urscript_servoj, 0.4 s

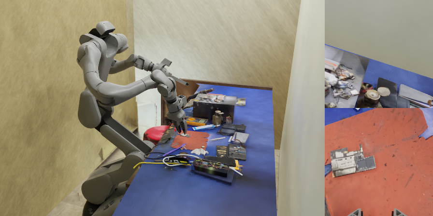R joints -26 -44 -53 -113 11 -71 56, 504 -53 72, 14 40 -91, 95 -31 2, 28. L joints 122 26 -21 -167 -66 31 42, 427 265 265, 93 3 -37, 15 -94 30, 119. Camera 975 -1661 825, -33 88 -34, 94 35 0
servoj([-0.4474, -0.7700, -0.9203, -1.9803, 0.1846, -1.2313, 0.9735]) # right
rq_move(197) # right
servoj([2.1311, 0.4493, -0.3731, -2.9116, -1.1542, 0.5442, 0.7252]) # left
rq_move(2) # left

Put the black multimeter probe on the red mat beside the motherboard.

servoj([-0.4117, -0.9204, -0.9934, -2.1141, 0.2310, -1.1712, 1.0169]) # right
rq_move(195) # right
